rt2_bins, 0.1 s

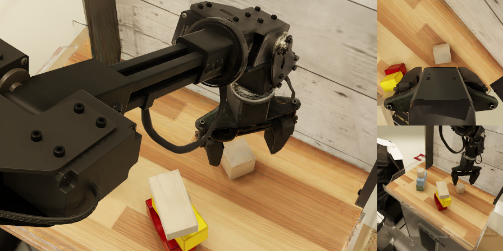R 330 -41 74, -3 -1 -100, 70 -72 -2, 52. Camera 17 -154 612, 48 27 -84, 49 -87 0

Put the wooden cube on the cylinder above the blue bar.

0 129 129 126 128 126 136 0
